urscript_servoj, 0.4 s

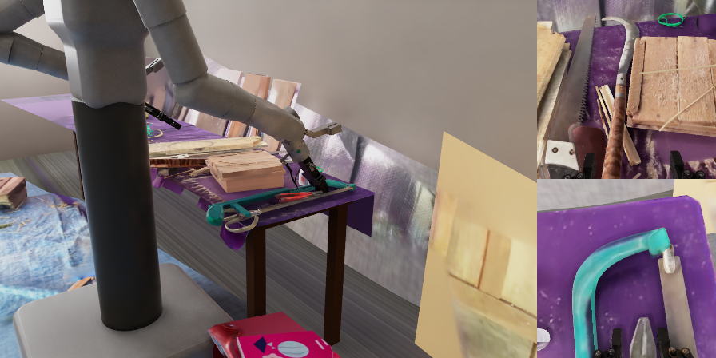R joints 22 1 -18 -48 28 32 -22, 530 -193 19, 54 -7 -84, -13 -99 0, 33. L joints 59 19 1 -128 -13 13 6, 255 219 185, 81 -12 -58, -16 -99 -1, 70. Camera -376 -1157 500, 56 76 -32, 81 -59 0
servoj([0.3766, 0.0095, -0.3126, -0.8405, 0.4904, 0.5628, -0.3754]) # right
rq_move(136) # right
servoj([1.0327, 0.3401, 0.0197, -2.2365, -0.2203, 0.2330, 0.0990]) # left
rq_move(0) # left

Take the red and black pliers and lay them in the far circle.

servoj([0.3125, 0.0524, -0.3723, -0.9352, 0.5746, 0.5616, -0.4308]) # right
rq_move(255) # right
